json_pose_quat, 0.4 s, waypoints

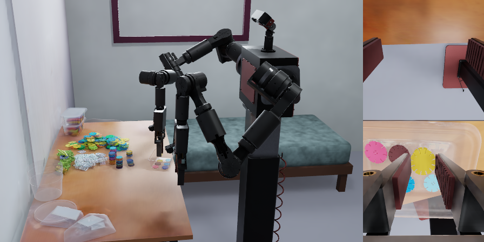R 431 2 50, 2 0 -100, -26 -97 -1, 27. L 383 458 146, 4 -1 -100, 0 -100 1, 86. Camera 514 1776 855, -10 -93 -34, -99 11 0
{"right": {"position": [0.431, 0.002, 0.050], "rotation": [0.002, -0.991, 0.131, -0.012], "gripper": 0.027}, "left": {"position": [0.383, 0.458, 0.146], "rotation": [0.007, 1.000, -0.002, 0.018], "gripper": 0.086}}

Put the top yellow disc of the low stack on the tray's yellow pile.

{"right": {"position": [0.431, 0.002, 0.044], "rotation": [0.003, -0.991, 0.131, -0.012], "gripper": 0.026}, "left": {"rotation": [0.007, 1.000, -0.001, 0.018]}}
